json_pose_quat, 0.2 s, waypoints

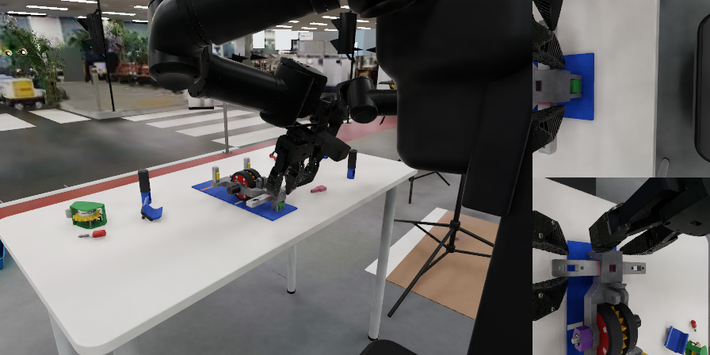R 356 -69 55, -2 72 -70, 100 3 0, 29. L 331 10 53, 30 1 -95, -2 100 1, 46. Camera -232 644 403, 65 -68 -34, -72 -70 0
{"right": {"position": [0.356, -0.069, 0.055], "rotation": [0.281, -0.642, -0.660, -0.271], "gripper": 0.029}, "left": {"position": [0.331, 0.010, 0.053], "rotation": [0.151, -0.010, 0.988, 0.004], "gripper": 0.046}}

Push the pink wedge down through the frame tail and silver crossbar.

{"right": {"position": [0.357, -0.071, 0.054], "rotation": [0.279, -0.644, -0.659, -0.269], "gripper": 0.037}, "left": {"position": [0.331, 0.009, 0.053], "rotation": [0.150, -0.010, 0.989, 0.003], "gripper": 0.050}}
